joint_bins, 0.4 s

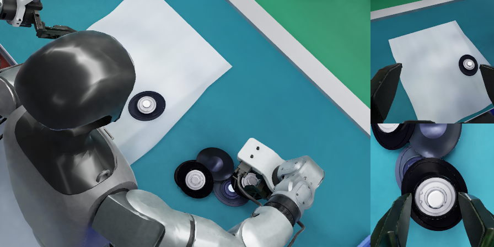R joints -58 -47 56 37 7 -11 75, 257 -154 50, -21 40 -89, 97 23 -12, 44. L joints 16 39 75 -50 -15 77 -85, 153 279 237, 75 -32 -58, -36 -93 5, 82. Camera -51 -319 1230, 22 27 -94, 78 -63 0

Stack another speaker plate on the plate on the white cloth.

122 104 146 76 134 152 102 90 128 128 128 128 128 128 128 255
